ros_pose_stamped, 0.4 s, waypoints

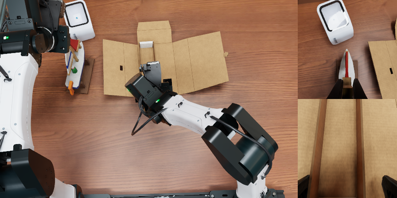R 380 12 31, 66 0 -76, 6 -100 6, 75. L 449 261 240, 60 -10 -79, -15 -99 1, 11. Camera 31 32 901, 32 -1 -95, -3 -100 0
right_pose: {position: {x: 0.3804, y: 0.0118, z: 0.0311}, orientation: {x: 0.936, y: 0.040, z: 0.349, w: 0.015}}
right_gripper: {position: 0.0750}
left_pose: {position: {x: 0.4492, y: 0.2611, z: 0.2400}, orientation: {x: 0.945, y: -0.070, z: 0.319, w: 0.029}}
left_gripper: {position: 0.0107}

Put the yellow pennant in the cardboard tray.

right_pose: {position: {x: 0.3556, y: -0.0336, z: 0.1088}, orientation: {x: 0.915, y: 0.099, z: 0.389, w: -0.039}}
right_gripper: {position: 0.0759}
left_pose: {position: {x: 0.4546, y: 0.2613, z: 0.2691}, orientation: {x: 0.937, y: -0.070, z: 0.342, w: 0.027}}
left_gripper: {position: 0.0053}
